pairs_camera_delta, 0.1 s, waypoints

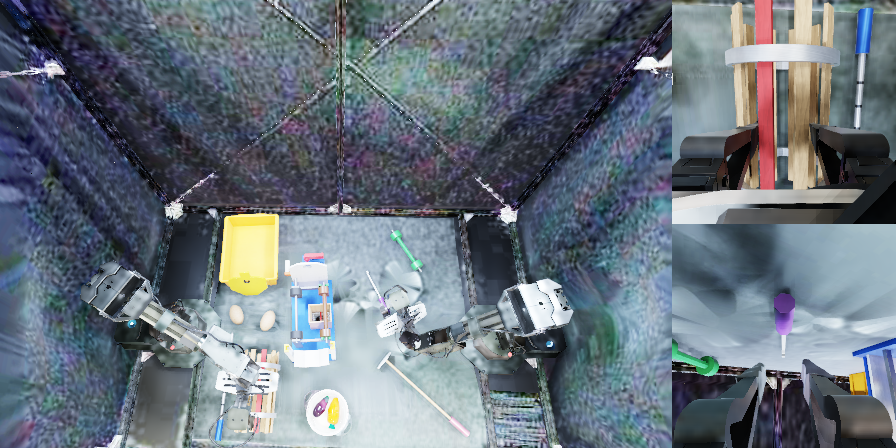R 156 243 1191, -31 -34 89, -91 38 -17, 27. L -219 443 1048, -2 60 80, -100 -3 0, 43. Camera 1236, -1 -45 -89

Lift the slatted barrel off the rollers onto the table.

R: position x=-1 y=+0 z=+0 rotation rx=+0.4 ry=+0.2 rz=+0.2 grip=+1 | L: position x=+1 y=-2 z=+2 rotation rx=+0.1 ry=+0.2 rz=-0.7 grip=-43
